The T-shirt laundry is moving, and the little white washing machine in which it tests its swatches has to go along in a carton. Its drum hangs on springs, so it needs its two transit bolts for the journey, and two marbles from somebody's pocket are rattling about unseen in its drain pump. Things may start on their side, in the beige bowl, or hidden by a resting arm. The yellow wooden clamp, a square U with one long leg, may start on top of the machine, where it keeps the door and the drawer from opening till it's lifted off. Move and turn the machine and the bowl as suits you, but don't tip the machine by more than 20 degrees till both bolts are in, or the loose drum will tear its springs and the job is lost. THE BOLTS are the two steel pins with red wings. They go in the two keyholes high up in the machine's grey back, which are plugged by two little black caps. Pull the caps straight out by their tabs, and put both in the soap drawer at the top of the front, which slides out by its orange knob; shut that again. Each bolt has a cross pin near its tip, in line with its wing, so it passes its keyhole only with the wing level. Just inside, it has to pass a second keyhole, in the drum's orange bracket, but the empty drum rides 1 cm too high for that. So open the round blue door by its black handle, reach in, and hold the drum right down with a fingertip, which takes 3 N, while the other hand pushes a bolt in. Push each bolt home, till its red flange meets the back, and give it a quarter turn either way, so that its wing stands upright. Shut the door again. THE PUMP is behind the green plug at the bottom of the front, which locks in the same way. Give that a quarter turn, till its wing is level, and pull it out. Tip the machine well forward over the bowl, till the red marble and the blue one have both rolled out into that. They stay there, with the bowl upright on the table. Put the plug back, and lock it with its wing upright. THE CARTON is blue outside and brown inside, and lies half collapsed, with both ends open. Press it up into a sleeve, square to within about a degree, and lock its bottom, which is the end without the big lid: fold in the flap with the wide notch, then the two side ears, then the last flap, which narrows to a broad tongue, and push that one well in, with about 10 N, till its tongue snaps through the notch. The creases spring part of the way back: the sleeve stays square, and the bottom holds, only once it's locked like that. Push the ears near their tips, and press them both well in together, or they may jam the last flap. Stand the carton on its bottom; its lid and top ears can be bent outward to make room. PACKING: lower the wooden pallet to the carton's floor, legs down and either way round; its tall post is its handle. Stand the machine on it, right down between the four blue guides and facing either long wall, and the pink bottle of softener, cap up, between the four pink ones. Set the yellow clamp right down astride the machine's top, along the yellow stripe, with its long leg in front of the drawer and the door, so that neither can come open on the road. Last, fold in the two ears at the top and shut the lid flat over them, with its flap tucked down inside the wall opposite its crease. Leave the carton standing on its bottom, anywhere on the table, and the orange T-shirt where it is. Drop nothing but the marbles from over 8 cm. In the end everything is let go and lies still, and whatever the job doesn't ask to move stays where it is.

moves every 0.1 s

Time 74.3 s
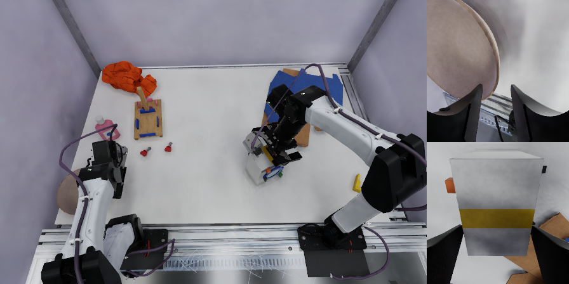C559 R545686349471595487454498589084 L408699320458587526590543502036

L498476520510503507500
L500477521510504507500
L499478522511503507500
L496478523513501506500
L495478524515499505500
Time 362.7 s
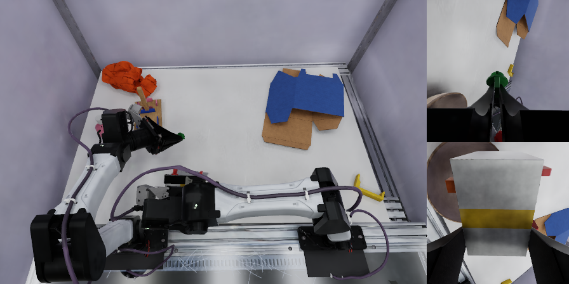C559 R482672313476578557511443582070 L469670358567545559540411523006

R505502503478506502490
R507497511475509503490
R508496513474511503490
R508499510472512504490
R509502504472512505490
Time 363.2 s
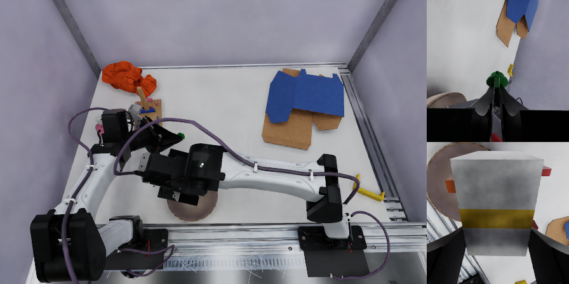C559 R482667321475588541525465590070 L469670358567545559540411523006

R509503499471512506490
R510502496471513507490
R509498496470514509490
R509496496470515511490
R511494496470515512490
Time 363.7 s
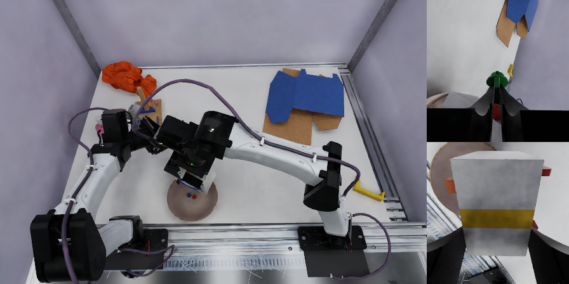C559 R486668327474594521543491590070 L469670358567545559540411523006

R513493505474517516490
R515492512478518519490
R511490506484514517490
R511487508488513517490
R510488509489513517490
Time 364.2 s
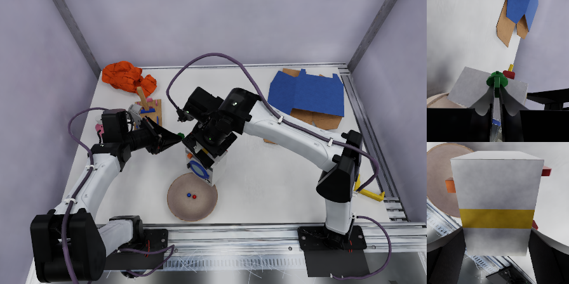C559 R495669338469594514562508578070 L469670358567545559540411523006

R512494506488511516490
R519496509487513516490
R522496515488515516490
R518495512489513516490
R517493512490513518490
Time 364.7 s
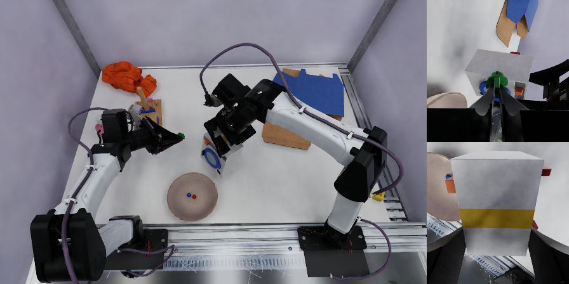C559 R507671348466593514575518564070 L469670358567545559540411523006

R516494512491513519490
R513495509491512519490
R515494512491513519490
R514494515492514520490
R511494512492512520490
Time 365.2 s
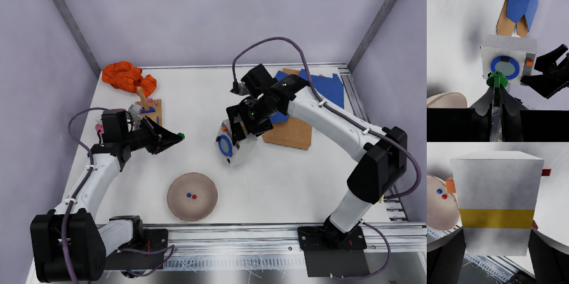C559 R519674358461590517584528546070 L469670358567545559540411523006

R513494514493513521490
R511493514494512521490
R509491513495511522490
R507492509495510519490
R503492504496507518490
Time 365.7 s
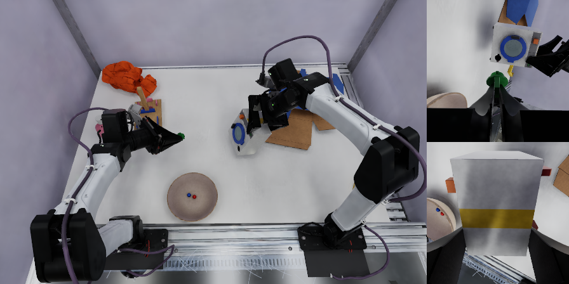C559 R531676368458588523589536527070 L469670358567545559540411523006

R499492499496505516490
R496491495496503515490
R494490494496502515490
R493490494497502515490
R492490493497501515490
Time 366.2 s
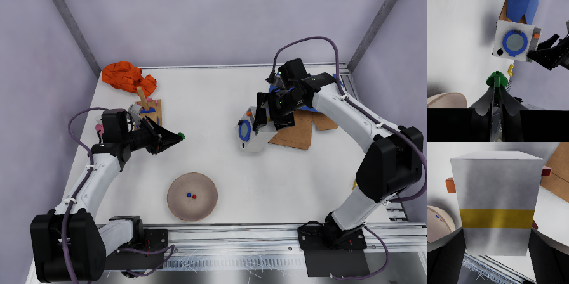C559 R536678370458588524591538520070 L469670358567545559540411523006

R492490493497501514490
R491490493497501514490
R490490493497501514490
R488490492497500514490
R486489491497499514490
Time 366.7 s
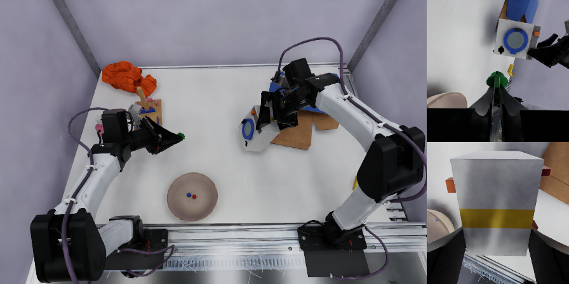C559 R539679371459588525591538516070 L469670358567545559540411523006

R484489490498498514490
R484488490498498514490
R484489490498498514490
R484488490498498514490
R484488490498498513490
R485489493498497511490
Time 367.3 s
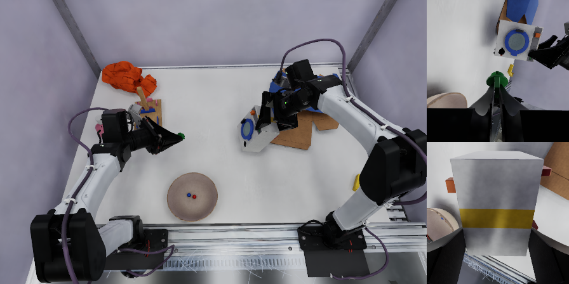C559 R538677370455585526589543514070 L469670358567545559540411523006

R487492495498497509490
R490495496498497507490
R493498496498497504490
R496499497499498503490
R498501498
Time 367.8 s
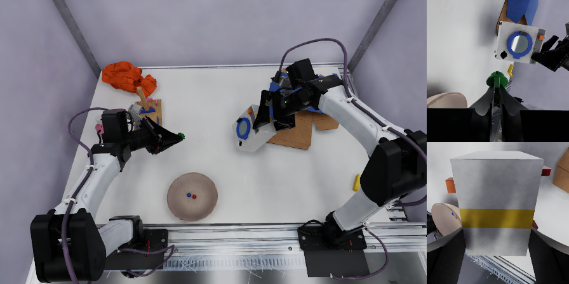C559 R535675369448582524586549516070 L469670358567545559540411523006

hold
hold
hold
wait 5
L515502502501506500495
L530505505501511500495
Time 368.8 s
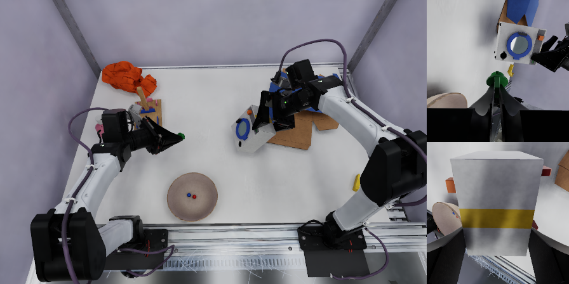C559 R535676369448582523585550516070 L470671358568545558540411523006

L539506507502515500495
L544506507501517501495
L543500509502516500495
L542498510503516500495
L544501508502516500495
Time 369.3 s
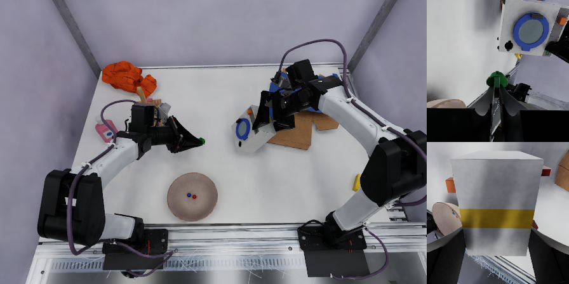C559 R535676369448582523585550516070 L486679358578550538546413520006

L544503507501517500495
L541502506501515500495
L539500507503514499495
L535499507504511498495
L531497508504509498495
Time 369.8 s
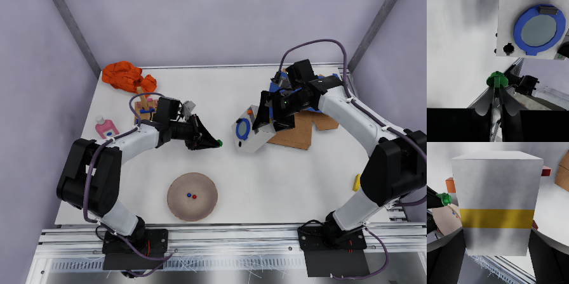C559 R535676369448582523585550516070 L500684359582552522550415515006

L526496507504507498495
L522494507504506498495
L519494506504504497495
L518495506504504498495
L516495505503503498495
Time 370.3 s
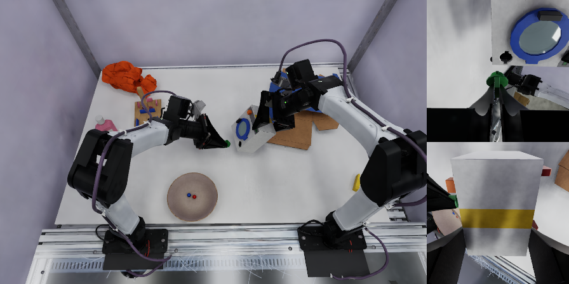C559 R535676369448582523585550516070 L506686360584552518550414511006

L516494505503503498495
L514493506503502498495
L513494505502501498495
L512496504
L511495504
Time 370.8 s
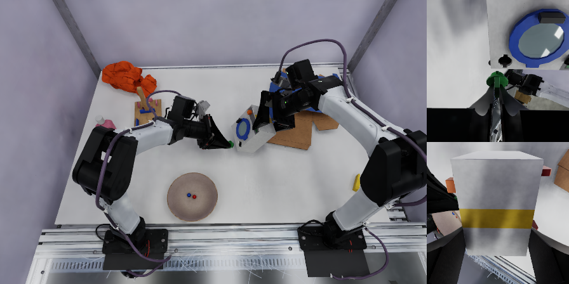C559 R535676369448582523585550516070 L509687360584551516550414509006

L509494505
L507494505
L506494505
L506494505
L506494504
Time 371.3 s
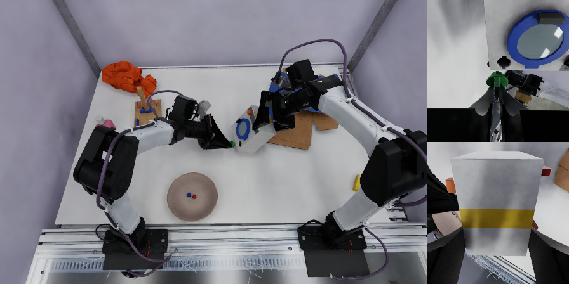C559 R535676369448582523585550516070 L510687360585551516550414509006

L506494504
L504495504
L502497503
L500499502
hold
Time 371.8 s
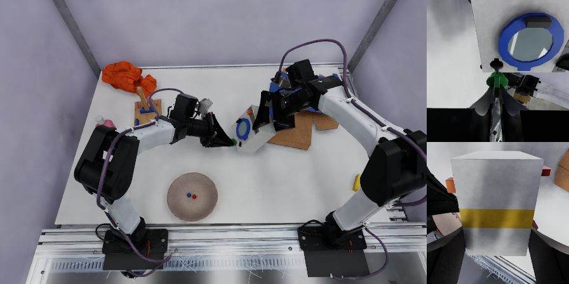C559 R535676369448582523585550516070 L511685361585549517549413508006

hold
hold
L502502501
L504503500
L506504501
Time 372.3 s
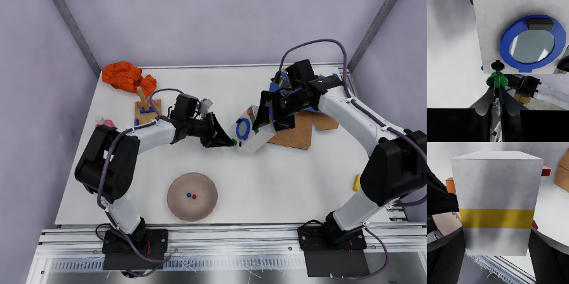C559 R535676369448582523585550516070 L512686361585550517549413509006

L507504501
L507503501
L508502502
L507502502
L507501502
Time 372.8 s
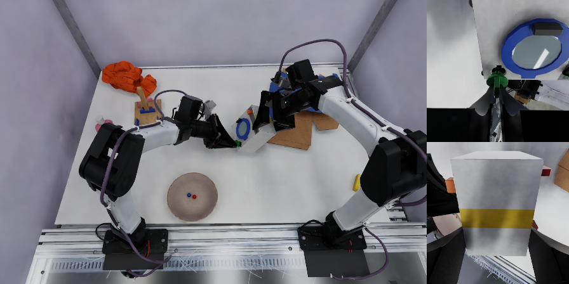C559 R535676369448582523585550516070 L514688361585550517550414509006

L505501502
L504500502
L503499502
L502499502
L503500502
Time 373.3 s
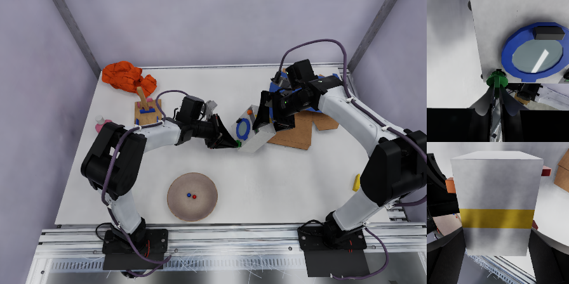C559 R535676369448582523585550516070 L515688362585550517549414509006

L504501502
L506502501
L506503501
L506503501
L505503502
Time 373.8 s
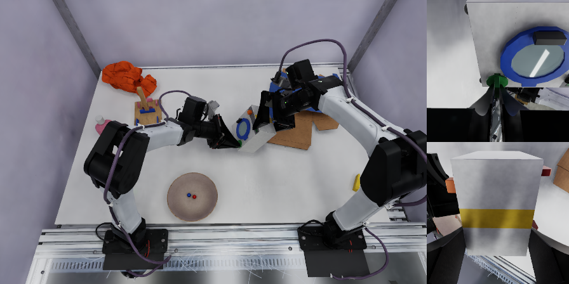C559 R535676369448582523586549516070 L517689362585550517549413509006

L504502501
L502501501
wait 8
L500501500506504502495
L500502500513508503495
L499502500518511503495
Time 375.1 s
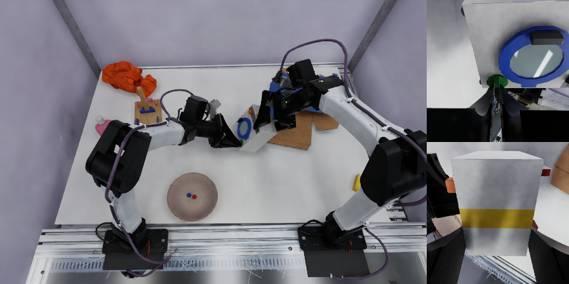C559 R536676369449583524586549515070 L518689363585550518550413503005

L498503499520512504495
L498503498519512504495
R498499499 L497502498519512504495
R498499499 L497502498520512504495
R498499499 L496503499521512505495
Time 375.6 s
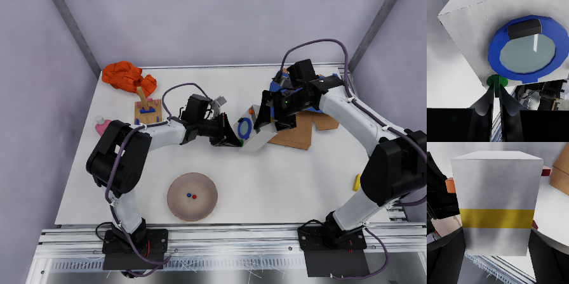C559 R536676370449583524586548515070 L519690363586548517551417479005

R498498499 L496502498523513505495
R497498499 L496501498525514506495
R497498499 L495501499527515506495
R497498499 L495500499528516506495
R497498499 L494499498529516507495
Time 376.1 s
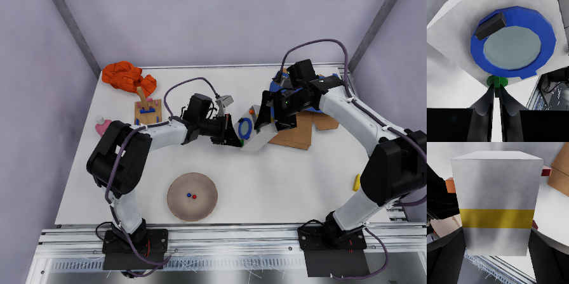C559 R536676370450583525587547515070 L519690363587547516548428450005

R497498499 L494499498530516507495
R496498499 L494499498530515507495
R496497499 L494499498530515507495
R496497499 L494498498530515507495
R497498499 L494498498530516506495
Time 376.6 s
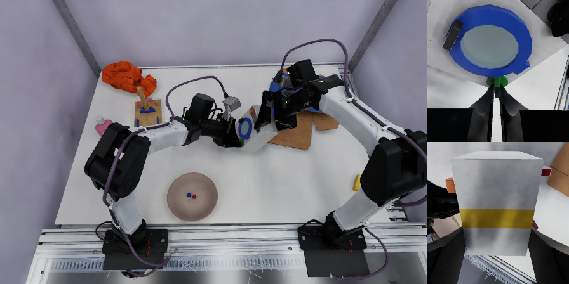C559 R536676370450583525587547515070 L519690363587548515540450423005

R497498499 L494498498530516506495
R497498499 L494498498531516506495
R496498499 L494498498531516506495
R496498498 L493498498531516505495
R496498499 L494497498531516505495
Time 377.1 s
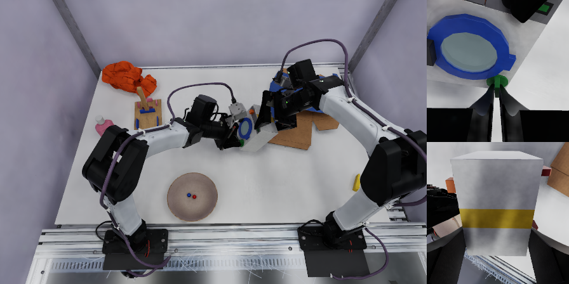C559 R536676370450583525587548515070 L519690362587548514526479406005

R497498499 L494497498531515505495
R497498499 L495498497523511504495
R498498499 L495498496515507502495
R498498499 L496498496509503501495
R498498499 L496498496506502500495
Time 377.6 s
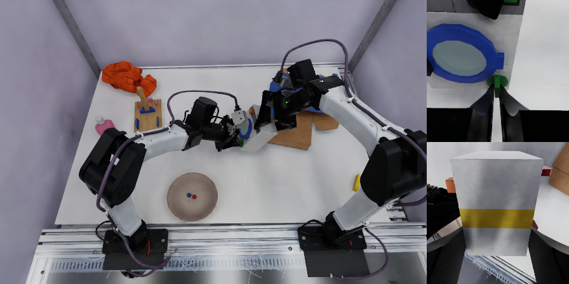C559 R536676370449583524586548515070 L519690362586548514517497402006

R498499499 L496498496504501500495
R498499500 L496498496504501500495
R498499500 L496498496504501500523
R498499500 L496499496504501500523
R499499500 L496499496503501501520
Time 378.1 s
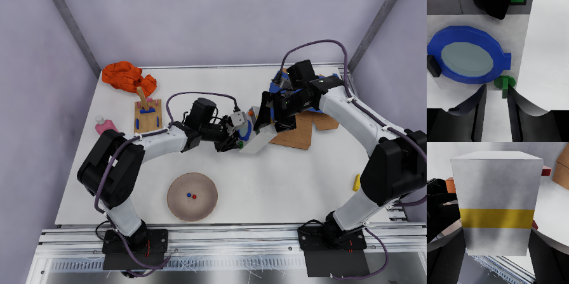C559 R536676368448583522586549515070 L518690362586548516518501402026

R500499505 L499499495
R501499506 L500499496
R502499506 L500500497
R502499506 L500500497
R502499506 L500500497
